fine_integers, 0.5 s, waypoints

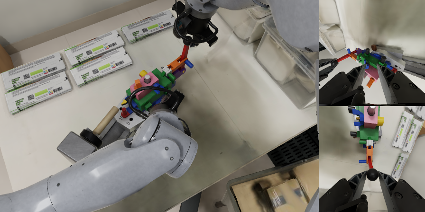R 531 -286 215, 20 2 -98, 95 26 20, 27. L 406 -133 178, 62 -33 -71, -26 77 -59, 28. Camera 117 23 809, 41 -21 -89, -47 -89 0
53138,-28556,21470,18199,23708,2032,2674,40615,-13297,17752,-6087,24015,-6856,2843

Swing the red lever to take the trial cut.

53126,-28597,21458,18199,23708,2031,3,43194,-18527,12933,-4953,24571,-5751,2940
